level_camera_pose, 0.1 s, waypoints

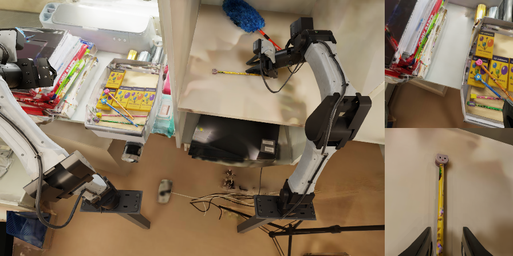R 214 572 581, -79 57 23, 8 -27 96, 28. L -412 441 413, -8 71 70, 99 0 11, 98. Camera 825, 1 87 50, 100 -2 0
R553643395421557523508473596028 L397610353492571570599500511098

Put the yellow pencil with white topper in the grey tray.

R554641394417552520506474596029 L397610353493572570599499510098
